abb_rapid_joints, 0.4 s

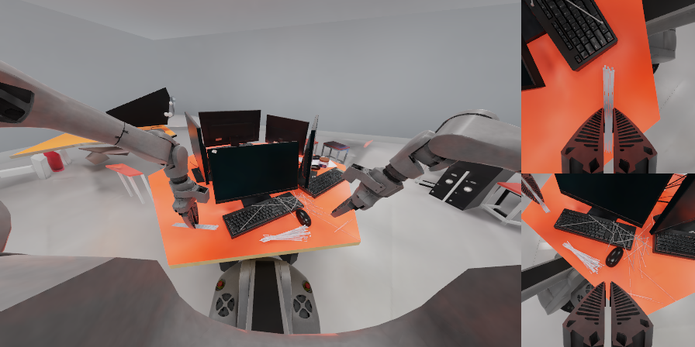R joints -70 -86 -4 -128 62 -74 34, 188 -275 159, 27 30 -91, 74 -67 0, 10. L joints -40 52 154 -107 -36 27 -46, 208 323 54, 0 0 -100, -100 7 0, 19. Base. Camera -241 25 587, 86 0 -50, 1 -100 1
T_ROB_R: MoveAbsJ [-70.3,-85.6,-3.8,-128.0,61.8,-74.1,33.9], vmax, fine, tool0;
T_ROB_R: g_MoveTo 10.3;
T_ROB_L: MoveAbsJ [-39.6,52.1,153.5,-106.8,-36.0,26.7,-45.6], vmax, fine, tool0;
T_ROB_L: g_MoveTo 19.2;
Set_base [0.0,0.0,0.0];

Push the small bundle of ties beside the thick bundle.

T_ROB_R: g_MoveTo 11.2;
T_ROB_L: MoveAbsJ [-35.0,43.5,142.8,-109.2,-47.3,38.2,-41.5], vmax, fine, tool0;
T_ROB_L: g_MoveTo 17.9;
Set_base [0.0,0.1,0.0];
